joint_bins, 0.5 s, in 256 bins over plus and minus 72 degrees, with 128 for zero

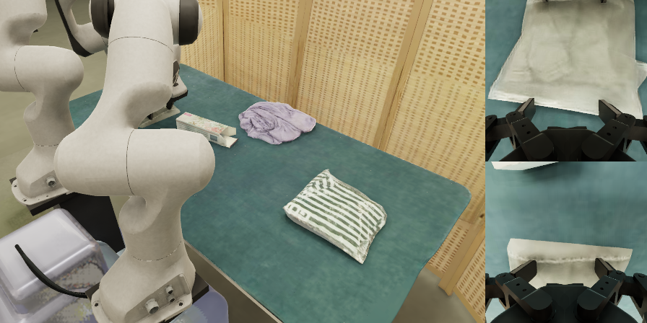R joints 47 48 10 -96 17 157 78, 395 363 14, -4 33 -94, -100 -8 1, 85. L joints 45 22 -6 -134 -26 147 104, 394 524 30, 9 -28 -95, -100 -7 -7, 85. Camera -196 -708 721, 54 56 -62, 72 -69 0

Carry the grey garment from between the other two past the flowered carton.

122 121 131 115 129 134 123 255 130 131 131 135 131 123 130 255
